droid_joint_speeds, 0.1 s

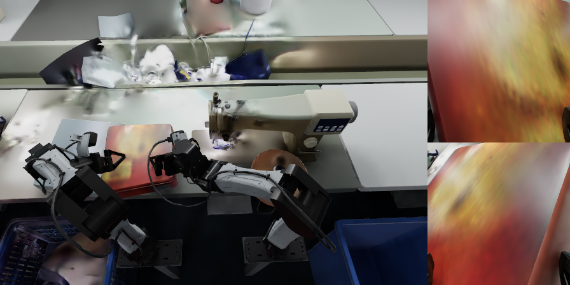R joints 54 88 51 9 4 32, 277 153 170, 57 67 -48, 50 -75 -44, 98. L joints 51 91 68 -67 52 51, 277 337 168, 61 -50 -61, -19 -84 50, 98. Camera -147 8 881, 56 -2 -83, -3 -100 1

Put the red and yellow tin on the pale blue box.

[-0.01, 0.40, 0.47, -0.06, -0.16, -0.06, 0.00, 0.15, 0.26, 0.35, -0.05, 0.00, -0.04, 0.00]
